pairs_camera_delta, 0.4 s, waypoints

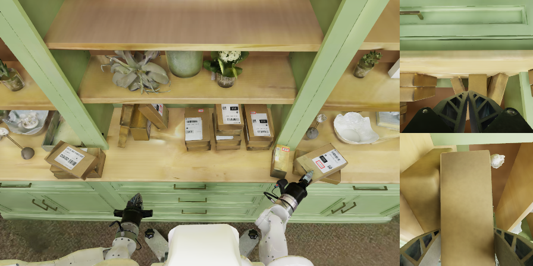R 478 188 1085, 70 -57 44, 4 -58 -81, 49. L -256 258 1042, 2 -55 84, -100 -1 1, 0. Camera 1085, -1 -54 -84

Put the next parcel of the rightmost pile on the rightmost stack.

R: position x=+2 y=-5 z=-27 rotation rx=+2.2 ry=+1.7 rz=-5.3 grip=-44 | L: position x=+0 y=+0 z=+0
